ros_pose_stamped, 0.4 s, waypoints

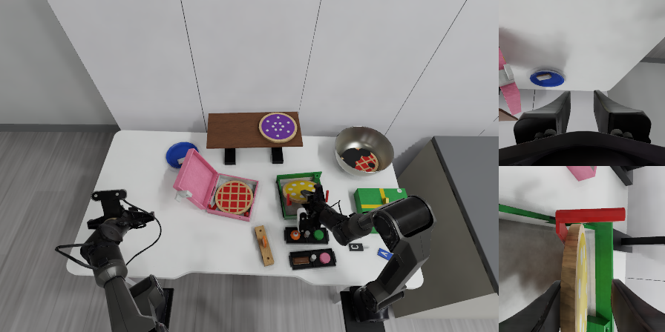R 321 -158 82, 76 41 -50, 54 4 84, 35. L 219 374 209, 66 14 -74, -15 99 5, 25. Camera -131 37 982, 54 -1 -84, -1 -100 0
right_pose: {position: {x: 0.3214, y: -0.1580, z: 0.0822}, orientation: {x: 0.524, y: 0.691, z: 0.452, w: 0.207}}
right_gripper: {position: 0.0355}
left_pose: {position: {x: 0.2191, y: 0.3742, z: 0.2092}, orientation: {x: -0.062, y: 0.929, z: 0.050, w: 0.360}}
left_gripper: {position: 0.0248}

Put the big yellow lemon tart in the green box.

right_pose: {position: {x: 0.3055, y: -0.1596, z: 0.0917}, orientation: {x: 0.524, y: 0.692, z: 0.452, w: 0.205}}
right_gripper: {position: 0.0356}
left_pose: {position: {x: 0.2191, y: 0.3743, z: 0.2093}, orientation: {x: -0.062, y: 0.929, z: 0.050, w: 0.360}}
left_gripper: {position: 0.0253}
